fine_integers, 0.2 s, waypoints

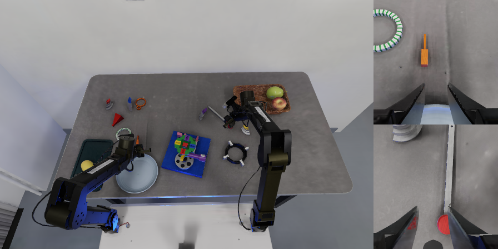R 479 -226 75, 35 36 -86, 67 -74 -4, 32. L 333 226 60, 64 -5 -77, 4 -99 10, 24. Camera -121 -34 986, 53 2 -85, -1 -100 -3
47860,-22592,7454,-26478,-10079,-7018,3197,33322,22645,6017,28756,1076,10383,2378

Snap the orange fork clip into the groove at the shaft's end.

48277,-24283,6882,-27449,-9789,-6928,3128,33919,23441,5901,29395,864,10636,2434
